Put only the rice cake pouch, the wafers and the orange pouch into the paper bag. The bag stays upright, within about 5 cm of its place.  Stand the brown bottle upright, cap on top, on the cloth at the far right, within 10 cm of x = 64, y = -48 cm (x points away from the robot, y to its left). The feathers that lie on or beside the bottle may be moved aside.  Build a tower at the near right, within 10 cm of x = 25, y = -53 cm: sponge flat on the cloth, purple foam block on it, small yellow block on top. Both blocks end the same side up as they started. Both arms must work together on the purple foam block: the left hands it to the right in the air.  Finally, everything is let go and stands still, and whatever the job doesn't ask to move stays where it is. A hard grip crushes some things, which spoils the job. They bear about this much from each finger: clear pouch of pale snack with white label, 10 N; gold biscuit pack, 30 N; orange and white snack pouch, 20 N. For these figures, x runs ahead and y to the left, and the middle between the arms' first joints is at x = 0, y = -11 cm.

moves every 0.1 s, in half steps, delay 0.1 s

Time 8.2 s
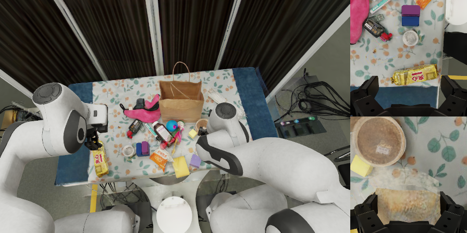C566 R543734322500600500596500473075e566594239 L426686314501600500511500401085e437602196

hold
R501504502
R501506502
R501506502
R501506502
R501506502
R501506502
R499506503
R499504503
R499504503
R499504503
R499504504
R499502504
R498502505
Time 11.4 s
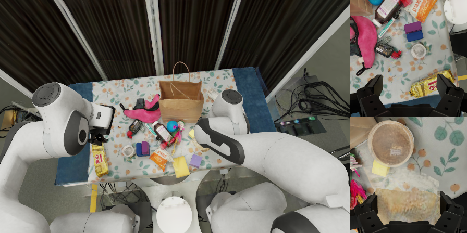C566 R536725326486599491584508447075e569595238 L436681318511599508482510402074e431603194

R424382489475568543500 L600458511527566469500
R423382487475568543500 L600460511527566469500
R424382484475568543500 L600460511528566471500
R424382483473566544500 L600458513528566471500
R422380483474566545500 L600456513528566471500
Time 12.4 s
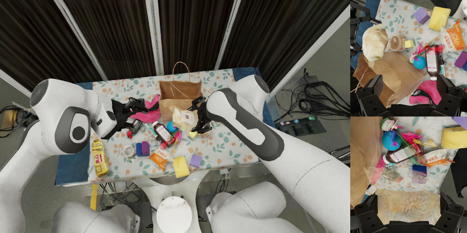C566 R513692331438578498510506401075e577599224 L469666323554583513427554457074e408605198

R462440471491524522500 L599464533523564475500
R475460471495514517500 L597466535523564475500
R484474472498508511500 L582474533517554481500
R484478474499506509500 L565480528512542485500
R485478476499506509500 L541488519506526492500
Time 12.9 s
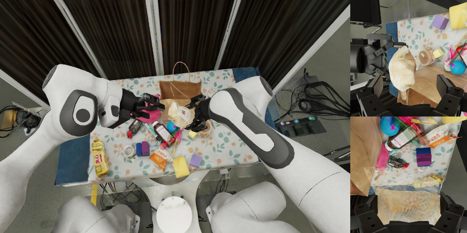C566 R509686330432574501498500400075e580600220 L485659326568573503427568495074e402603211

R485478476501506510500 L524492513502514495500
R488478479503504508500 L513496508499508496500
R494480483504502505500 L510496503498506494500
R499482490 L510498503496504495500
R503486497 L510498503496504495500
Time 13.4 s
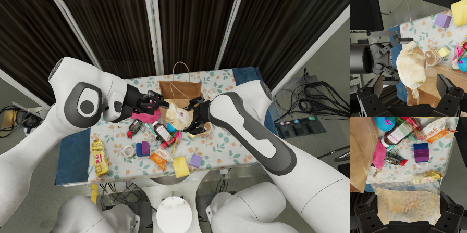C566 R507684327430571502496499400075e581602217 L488658328570572499428570503074e402601216

R505494502 L510500503
R504500505 L508502506
R504504505 L506502504
R501506504 L503502503
R501506504
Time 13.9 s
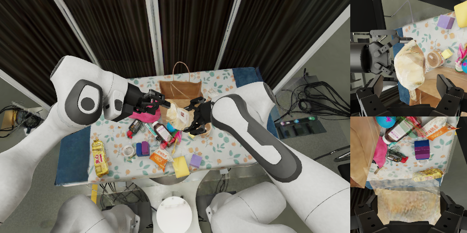C566 R507682327429570504495501400075e582603214 L489658328571571497430571503074e403600218

R499506504
R499506504
R499506504
R499506504
R499506504
R499504504
R499502504
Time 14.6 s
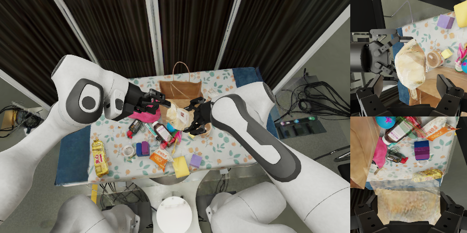C566 R507683327429571504495501400075e582603214 L489658328571571497429571503074e404600218

R499500504
R499496504
R499494504
R501496502
R501498502
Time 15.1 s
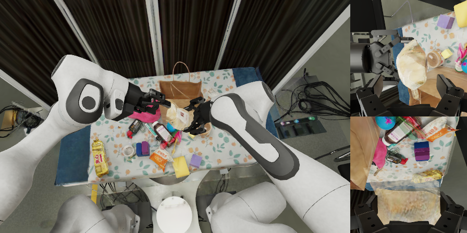C566 R507683327430571503496500400075e581603215 L489658328571571497429571503074e404600218

hold
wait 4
L513514495500498500500
L527528493500496500500
L549550493
L568568495
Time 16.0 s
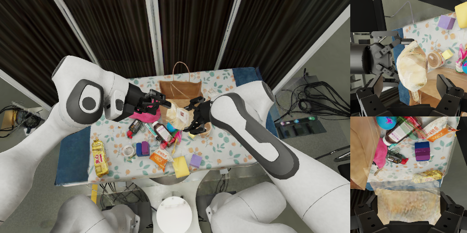C566 R507683328430571503496501400075e581603216 L490659328571570497430571502074e404600218

L570570499
L563568503
L546556509502498506500
L534544513502498506500
L522530515502498506500
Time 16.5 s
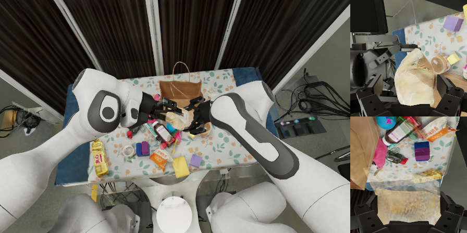C566 R507683327430571503496501400075e581603216 L499667325572569497431572501074e404599221

L518522515502498506500
L514518514504498505500
L514516514
L514518514
L513518512
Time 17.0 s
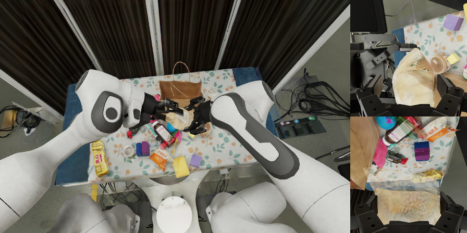C566 R507683327430571503496501400075e581603216 L500668326572569498431572501074e405599222

L512518511501498504473
L511514507499500504473
L506508504499500503474
L501502504500500500489
R497496499 L499498504
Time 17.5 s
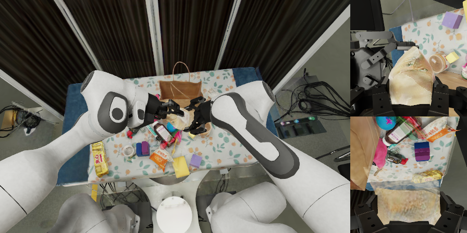C566 R508683328430571503496500400075e581602216 L502671327571571499429571501047e407598224

R497496499 L499496503
R497496497 L499496503
R497496497 L499496503
R497496497 L499496503
R497496497
R497498497
R497498497
R497498497
R497498497498500501510
R497500497498500501510
R497500497500500500510
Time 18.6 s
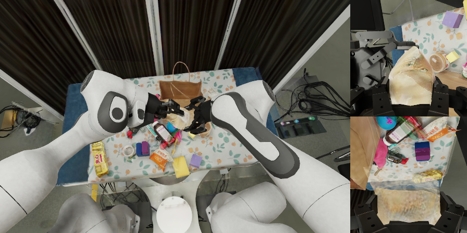C566 R508683328430571503496500400080e581602216 L502670327571571499429571502047e408598224

hold
hold
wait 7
R513488500
R527474497
R560446496497502499500
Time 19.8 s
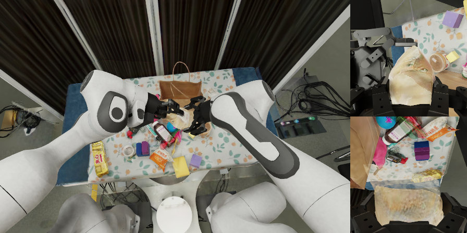C566 R507682328430571503496501400085e581603215 L502670327571571499429571501047e407598224

R593422492497504497500
R613440490490514484500 L503500514500500506500
R616470486486526471500 L506498528500500511500
R606518481478536457500 L512496570500500523500
R591552476473542448500 L519494606500500536500
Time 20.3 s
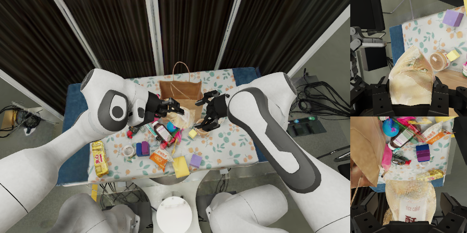C566 R520673328434575506487497401085e579606207 L502670329570571499429570502047e410597226

R585572476469546443500 L525496642498500549500
R584584474466548440500 L531498665497498558500
R589586475466550440500 L535500676499498562500
R592584478466552440500 L534502679499496564500
R593584480466552440500 L528504649498496554500
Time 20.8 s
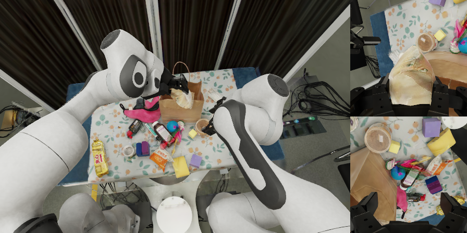C566 R532683325463593508456490411085e567606203 L507667352551586499414551504047e429595242

R593584482464550441500 L517502619499494545500
R592584484462550441500 L500502578500494530500
R593584486462550441500e420456592 L483496547500492519500
R581570490466542451500e435460593 L469492521500492513500
R569556492469532460500 L465488508499492509500
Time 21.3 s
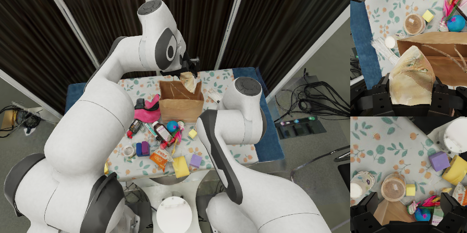C566 R544696322497600499427497431085e555603206 L514669369534594499406534505047e449599258

R550534497476520475500 L465488504498492507500
R536516500481512483500 L469488503498492507500
R529504503485506488500 L477490500499494504500
R528500501488502491500 L488492496
R528500501488502491500 L497494492
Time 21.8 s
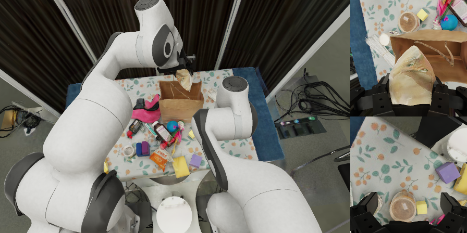C566 R548702321507599491420500440085e550600213 L510668371531595500405531502047e449600258

R527502499488502491500 L501498491
R522502501491502493500 L503500490
R512504504494500496500 L500502494
R506504504 L498504494
R501502502 L497504497
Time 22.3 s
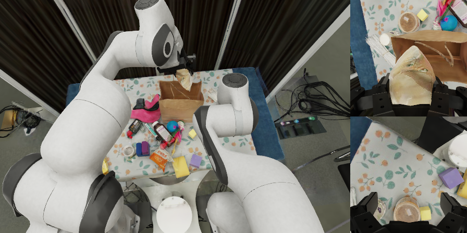C566 R552702321510599487420501440085e549599216 L510667370531595500405531502047e449599258

L497504497
R499498498 L499502496
R499496496
R499496496
R501496496
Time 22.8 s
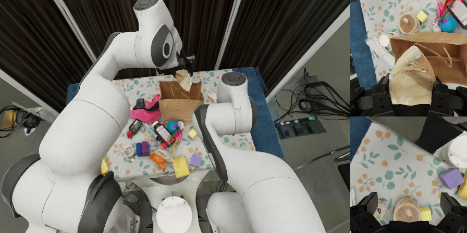C566 R551702321511598486420500440085e549598218 L509667369531595499405531502047e448599258

R501496496
R501496496 L501502504
R501496496 L501502504
R501496496 L501502504
R501496496
R501498496
R501498496
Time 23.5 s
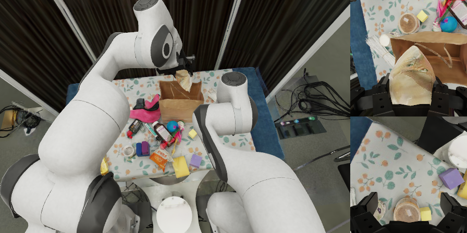C566 R551702321511598486420500440085e549599217 L509667369531595499405531502047e448599257

R499500498
R499504498
R499506498
R499506498
R499504498
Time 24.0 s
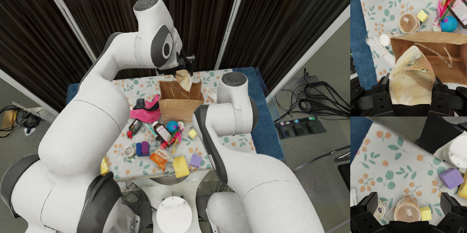C566 R552702321511598486420501440085e549599217 L510667370531595500405531502047e448599257

hold
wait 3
L501516502
L501530502
L499566504498498501500
L499596504498496501500
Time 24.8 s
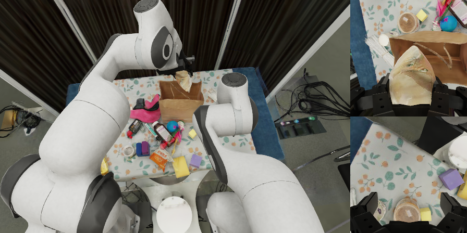C566 R552702321511598486420501440085e549599216 L509669370531595500405531502047e448599257

L500622506
L504638505
L508642506
L511640507498496494500
L512636509498496494500
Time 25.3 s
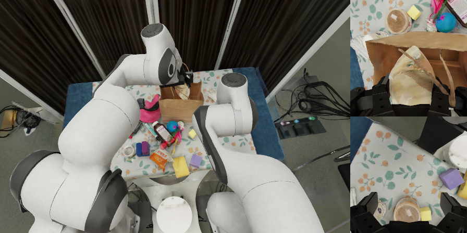C566 R552702321511598487420501440085e549599216 L508691369528596501404528502047e451601260

L512632509498496494500
L512632511497496492500
L512632511497496492500
L511628513498496494500
L511626513498496494500
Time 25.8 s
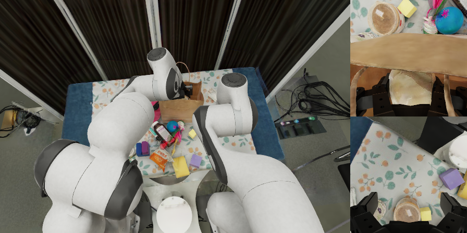C566 R552702321511598487420501440085e549599216 L509716368528596500404528502047e458605266

L511602513498496494500
L511582513498494494500
L509554514498494494500
L510536516497494492500
L508518516499496492500
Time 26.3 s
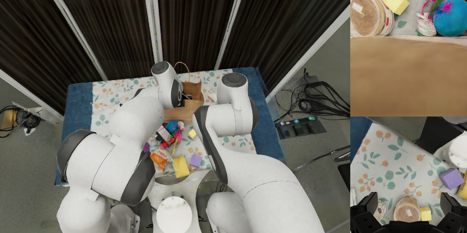C566 R552702321511599487420501440085e549599216 L510733368527596500404527502047e463611272

L508508516499496492500
L508504516499496492500
L510504516497494492500
L512504515497494492523
L512504515497494492523
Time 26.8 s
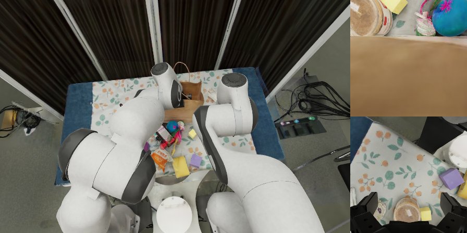C566 R552702321511599487420501440085e549599216 L509734368528596500404528502047e463611273

L509504514498496494522
L507506513499498496510
L505506509
L504506505
L503502501
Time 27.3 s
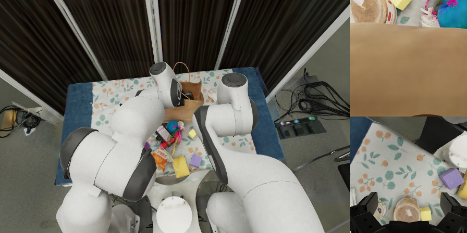C566 R552702321511599487420501440085e549599216 L510734370531595501405531500070e463612274

hold
hold
L499498496
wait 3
L497482497
L497464497
L495418498
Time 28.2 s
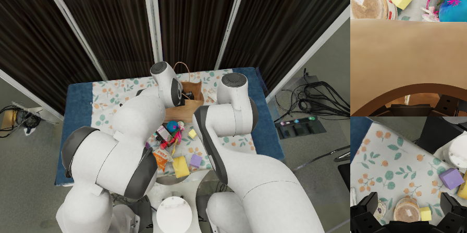C566 R552702321511599487420501440085e549599216 L511735370531595500405531500070e463612274

L492374496
L485334495
L480312490
L478306485500496506500
L477312483500496506500
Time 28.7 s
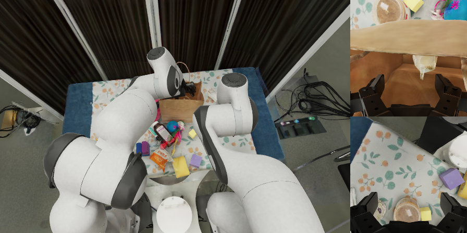C566 R552702321511599487420501440085e549599216 L512713372534594499406534502070e458607269

L466356451500504511510
L454398423497512516510
L436452380497520520510
L426488350495526523500
L423522330496530525500
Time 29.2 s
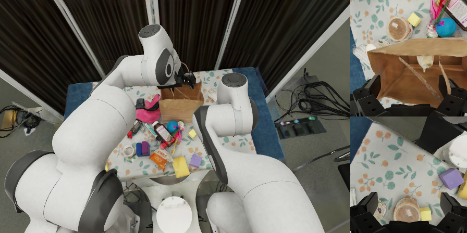C566 R552702321511599487420501440085e549599216 L507688364529596495405530509080e447599258

L424538321495536523500
L426562329497538522500
L429580341499540522500
L432606356504540522500
L437624372505542521500
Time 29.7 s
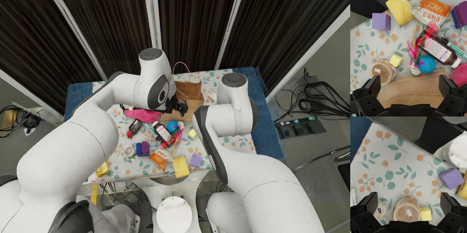C566 R552702321511599487420501440085e549599216 L496697337515598485406519529080e438595246

L443636380508542523500
L446640383508542523500
L449638386507542521500
L450634390507542521500
L458610411506536517500
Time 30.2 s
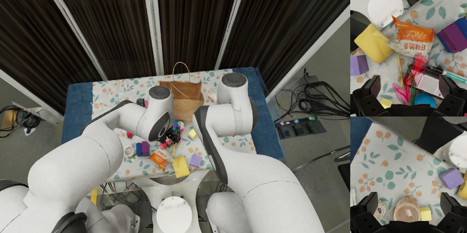C566 R552702321511599487420501440085e549599216 L487722317499599483414508551080e437594242

L467588431505530515500
L480556461506520511500
L487530481506514506500
L494516494506510504500
L495508498508508504500
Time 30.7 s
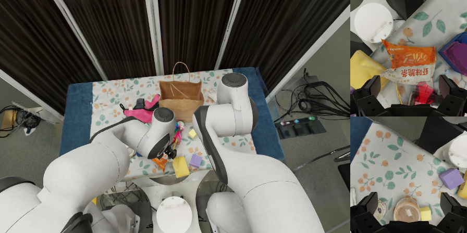C566 R552702321511599487420501440085e549599216 L483735306491598483421503561080e439594243

L495508498506508504500
L495508498506506504500
L496508495505504502500
L498506494
L498504494
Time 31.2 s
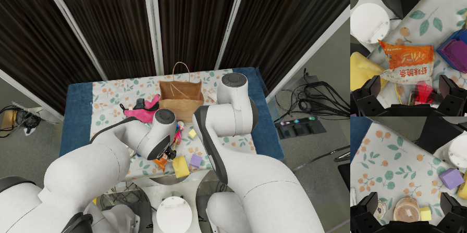C566 R551702321511599487420501440085e549599216 L483735307489598486423501564080e439594243

hold
hold
L499496503
L499496503
L499496503
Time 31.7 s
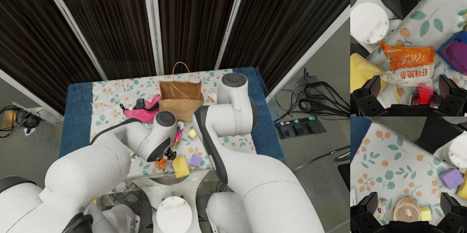C566 R551702321511599487420501440085e549599216 L482736306489598487423500564080e439594243

hold
hold
hold
hold
hold
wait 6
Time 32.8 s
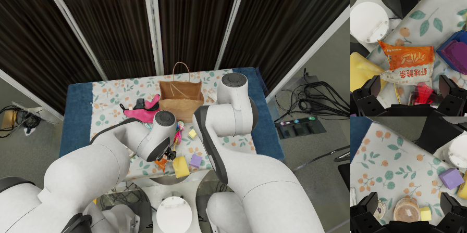C566 R551702321511599487420501440085e549599216 L482736306489599487423500563080e439594243

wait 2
L496526495502502499500
L493552492505502496500
L490590489505502496500
L484624484
L482630485
L485626488
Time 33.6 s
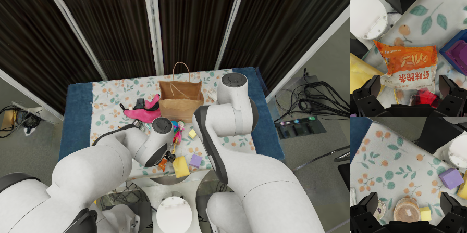C566 R551702321511599487420501440085e549599216 L481743305492599491423499564080e441595246

L494600494
L499576496
L504548499
L510530503
L510520505
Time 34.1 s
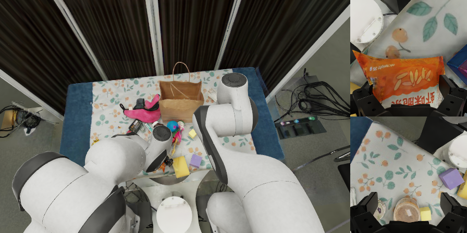C566 R551702321511599487420501440085e549599216 L479757303490599491423498564080e451599255

L510518505
L510518505
L510518503
L508518504497500497482
L504516505497500499482
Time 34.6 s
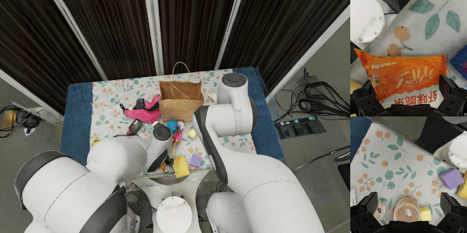C566 R551702321511599487420501440085e549599216 L480757303491599490423499564079e452599256

L498512505498500501482
L497506503
L498506501
L498506501
L498506501
L498506501
L498506501
L498506501
L498506501
L498506501
L498506501
L498506501
L498506501
L497492499
L497480499
L499444498
L501408496
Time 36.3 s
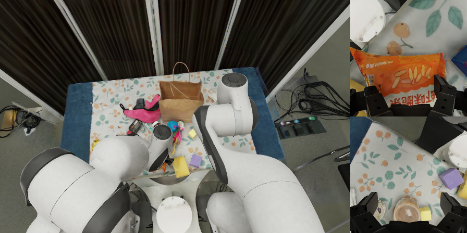C566 R551702321511599487420501440085e549599216 L480758304491599489424500564061e452600256

L500370494
L497340491
L490350489
L485372486506496500500
L478414487507496502500
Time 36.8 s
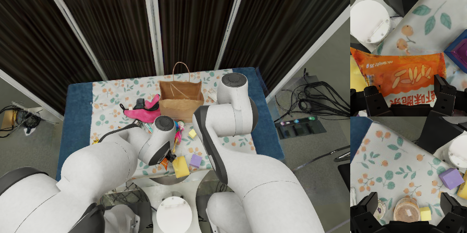C566 R551702321511599487420501440085e549599216 L483741305492599487424502565061e443595247

L475452483506496504500
L474478482504496505500
L474490482504498505500
L474490482504498505500
L475488483504498505500
